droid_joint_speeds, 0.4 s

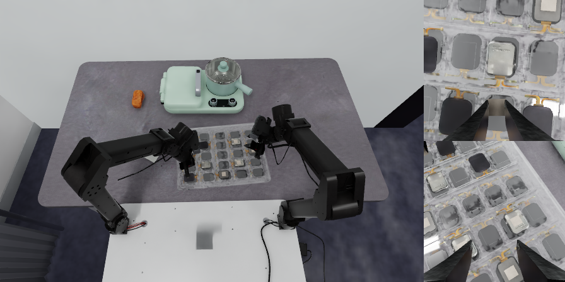R joints 8 78 52 -41 -32 -53, 282 -178 124, 24 56 -79, 92 -40 0, 43. L joints -41 95 55 -30 13 35, 232 43 49, 6 -38 -92, -98 -18 1, 16. Camera -145 -11 916, 48 -3 -88, -3 -100 2

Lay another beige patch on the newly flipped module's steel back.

[0.00, 0.00, 0.00, 0.00, 0.00, 0.00, 0.51, -0.07, 0.08, 0.10, -0.04, 0.01, 0.06, 0.89]
